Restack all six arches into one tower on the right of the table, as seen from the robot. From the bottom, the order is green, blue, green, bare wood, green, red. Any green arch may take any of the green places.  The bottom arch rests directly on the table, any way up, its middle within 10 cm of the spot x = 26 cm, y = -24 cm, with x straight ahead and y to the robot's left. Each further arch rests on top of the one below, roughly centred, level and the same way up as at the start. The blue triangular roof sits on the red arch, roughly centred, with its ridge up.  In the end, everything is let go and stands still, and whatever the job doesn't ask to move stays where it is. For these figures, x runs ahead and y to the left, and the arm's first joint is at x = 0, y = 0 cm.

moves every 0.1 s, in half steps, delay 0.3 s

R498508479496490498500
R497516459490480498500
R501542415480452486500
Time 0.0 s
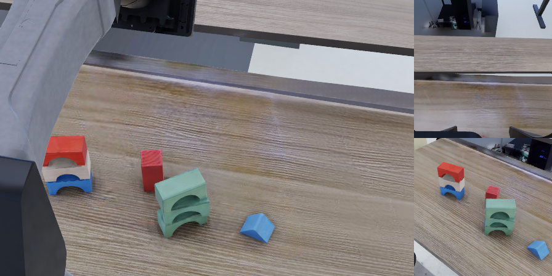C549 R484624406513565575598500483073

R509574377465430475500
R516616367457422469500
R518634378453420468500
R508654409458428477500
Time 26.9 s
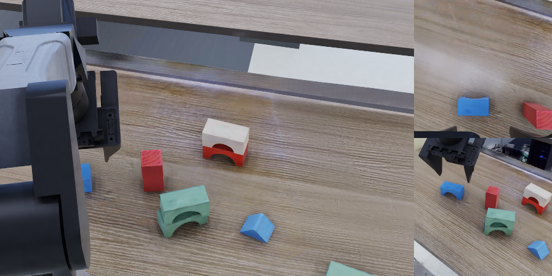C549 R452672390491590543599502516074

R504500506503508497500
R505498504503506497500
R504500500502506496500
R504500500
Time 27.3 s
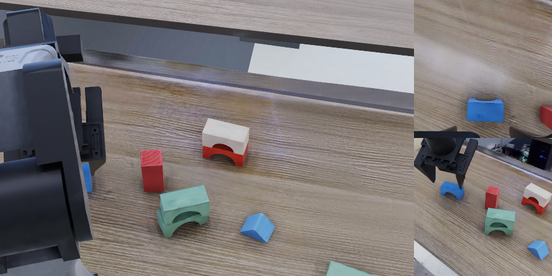C549 R451676391492590542599502513074

hold
hold
hold
hold
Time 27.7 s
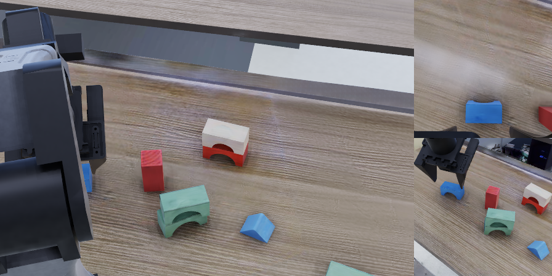C549 R451676391494590543599501512074

hold
R498520514502498501500
R494540532505498502500
R495556531502498501500
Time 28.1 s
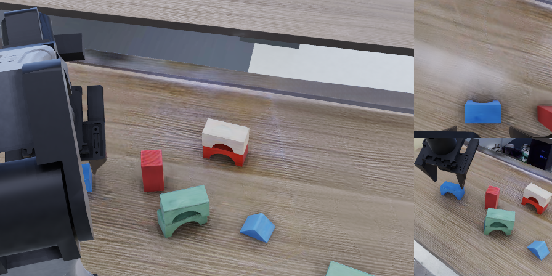C549 R452676391495590543599500511074

R499560522497498501500
R500534515
R499512517
R498500514505498502500
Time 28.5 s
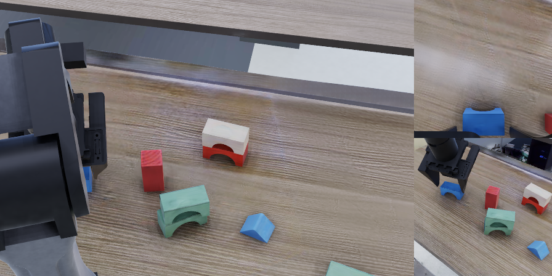C549 R451682393495591542599500511074

R498498510
R499500506
hold
hold
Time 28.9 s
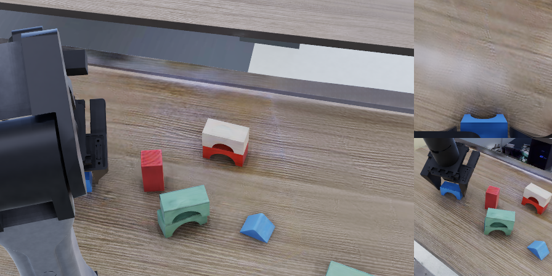C549 R451685394495590543599500511074

hold
hold
hold
hold
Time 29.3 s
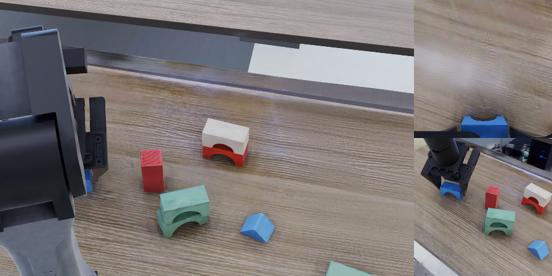C549 R451685395495590543599500511074

hold
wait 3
R500500500500500500473
R500500500500500500473
R500496500500500500486
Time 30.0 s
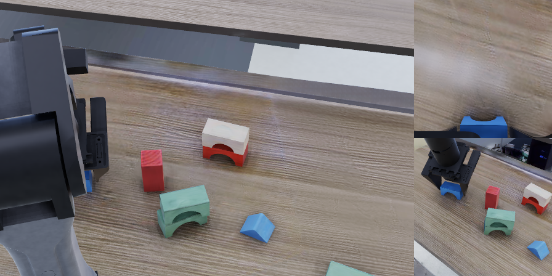C549 R451685395495590543599500511074

R501492498502500501492
R502468495506500501492
R502446490510500502492
R527410470506502501490
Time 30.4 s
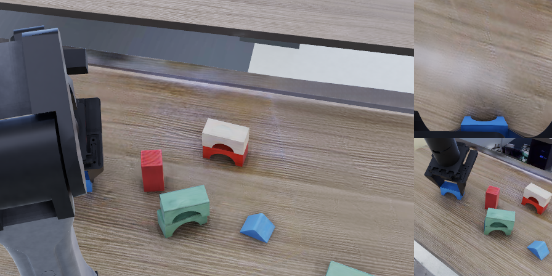C549 R451685395494590543599501511056

R548388452498502499490
R588388437495506498490
R613394430495506498490
R635420416495510498490
R640440409492510499490
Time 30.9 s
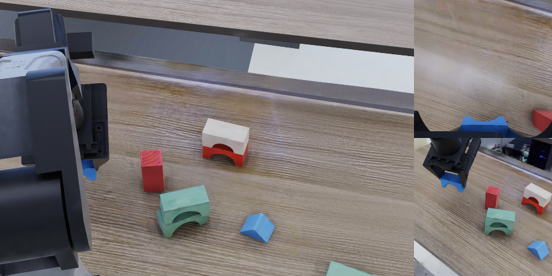C549 R456673392494588548600501509055

R640458409492510499490
R639466416495510498490
R643474422497510497490
R646480425500512496490
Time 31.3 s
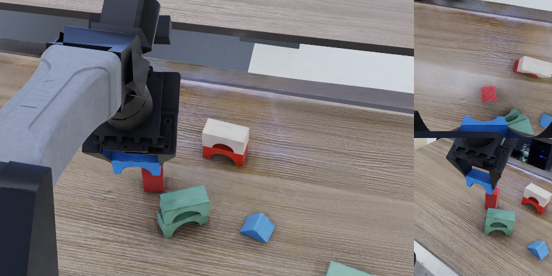C549 R481661383503587548600500494055

R649496431498512495490
R649508433497512497490
R653524442500510496490
R664532449502510490490
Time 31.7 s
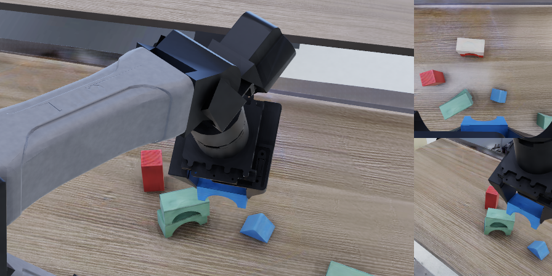C549 R508658369512588545597499475055

R646550463503506488490
R624566473502502490490
R579558490503498493490
R549544503503496493490
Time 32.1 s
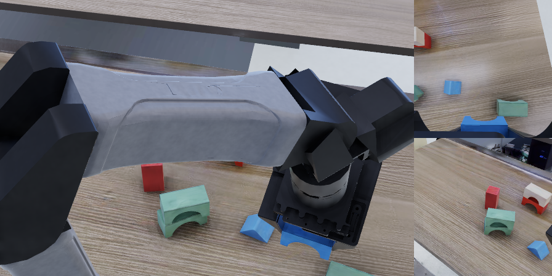C549 R532666356515591540593501462055

R530514511504494491490
R521498512504496491490
R509498509504496495490
R504498506
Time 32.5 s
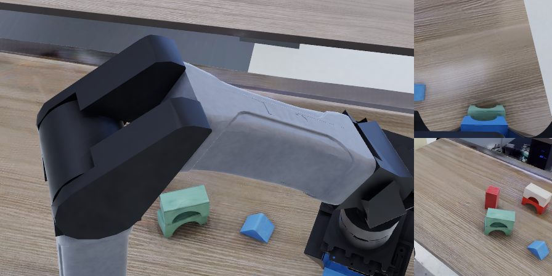C549 R544677352516591539592500461055

R502498505
hold
hold
hold
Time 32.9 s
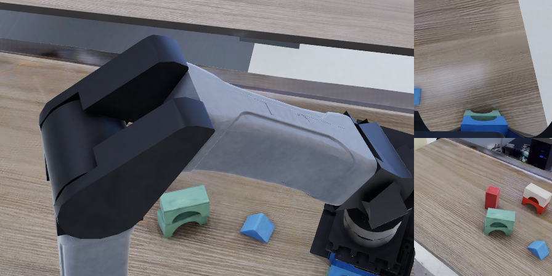C549 R545677353517590540593499462055

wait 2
R498508499498500504490
R496518498498500505490
R496508498498500504519
R496490498500500500519
R495452498502500490515
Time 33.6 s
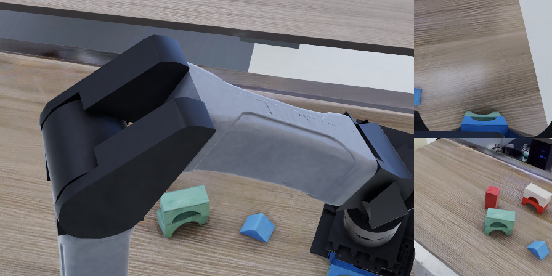C549 R545677353516590541593500463055

R493416497505500480500
R455400508506488481500
R416404517507476485500
R371438534502460496500
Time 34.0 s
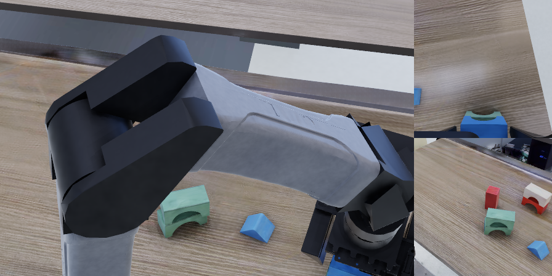C549 R545676353517590541593500463074

R341468551500448504500
R334488561499442506500
R340492562499440502500
R348500565502446501500
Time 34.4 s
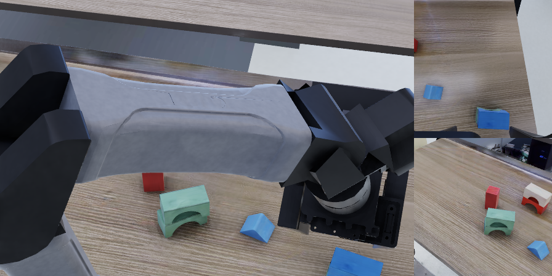C549 R532661359521585548597489478074

R351508569502452501500
R371524562501462503500
R397534559502472501500
R445538539501490498500
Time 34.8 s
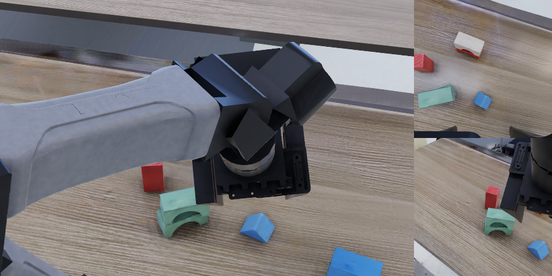C549 R507660372503584554599489513074

R477534522500502496500
R500520511500508496500
R506510505500508496500
R505504502500506496500
